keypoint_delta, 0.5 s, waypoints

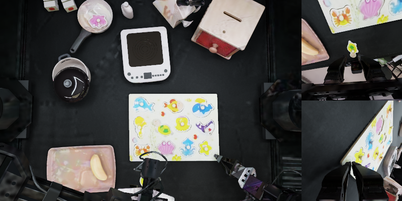R 230 653 -142, -63 67 39, -57 -74 36, 0. L -5 627 -231, 0 100 0, 99 0 -15, 33. Camera 677, 2 100 7, 100 -2 0

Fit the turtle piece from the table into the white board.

R502506503506503502505504502 L503518499504499500495499501
